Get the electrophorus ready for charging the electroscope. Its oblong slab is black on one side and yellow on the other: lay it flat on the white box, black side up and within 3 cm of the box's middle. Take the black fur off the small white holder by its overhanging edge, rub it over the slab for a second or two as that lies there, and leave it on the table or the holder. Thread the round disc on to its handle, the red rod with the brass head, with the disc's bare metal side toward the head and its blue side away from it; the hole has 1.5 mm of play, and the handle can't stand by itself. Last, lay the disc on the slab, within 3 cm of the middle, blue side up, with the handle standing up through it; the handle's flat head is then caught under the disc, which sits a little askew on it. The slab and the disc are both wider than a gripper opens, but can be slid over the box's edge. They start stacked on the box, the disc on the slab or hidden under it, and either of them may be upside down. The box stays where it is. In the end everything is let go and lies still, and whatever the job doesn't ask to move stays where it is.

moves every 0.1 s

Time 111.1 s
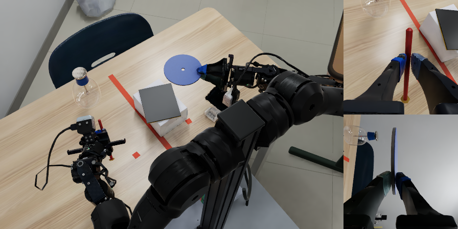C559 R517718419401501511499400500004e608698382 L450746387504552585597479509007e475712297

L514486513517508503494
L516489513517508502494
L516490514517508503494
L517490514517508503494e494499506
L517489515517508502494e490497508
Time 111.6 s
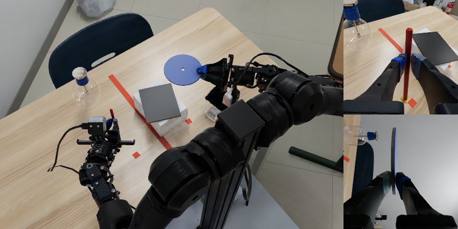C559 R517718419401501511499400500004e608698382 L458741393514526596598483491007e477714299

L515489514516509504494
L505491510510505503494
L506492510510504501494
L510491511512505502494e490498512
L511493511511505501494e488496512
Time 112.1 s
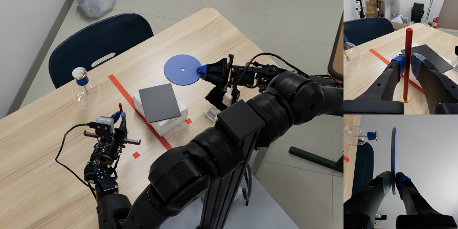C559 R517718419401501511499400500004e608698382 L464738398523506597597491477007e475714304

L505494507506504502494
L499495506505502502494
L502495506507502502494
L505498506507503501494e491496511
L506497507507503501494e490495512
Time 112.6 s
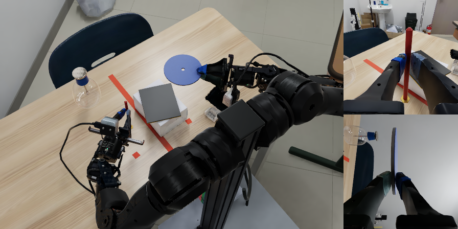C559 R517718419401501511499400500004e608698382 L469738400530495595595496469007e472714308

L504497507506503502494
L500495507506502502494
L501496506504501501494
L501496504
L499495503
